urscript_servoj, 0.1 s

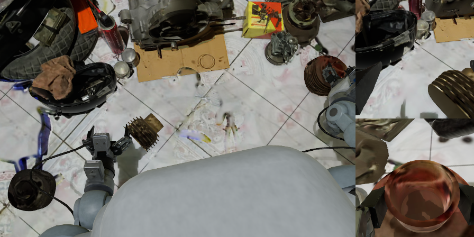R joints -88 37 16 80 88 14 22, 352 -618 106, 63 -44 -64, -67 -72 -18, 70. L joints 115 -75 -29 -124 -9 15 -1, 292 201 222, 80 -13 -59, -15 -99 1, 101. Camera 107 22 1186, 17 -3 -99, -20 -98 0
servoj([-1.5443, 0.6464, 0.2865, 1.4027, 1.5398, 0.2509, 0.3773]) # right
rq_move(80) # right
servoj([2.0146, -1.3102, -0.5048, -2.1565, -0.1607, 0.2652, -0.0161]) # left
rq_move(0) # left

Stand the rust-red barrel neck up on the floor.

servoj([-1.5189, 0.6147, 0.2392, 1.4111, 1.4203, 0.2784, 0.4137]) # right
rq_move(184) # right
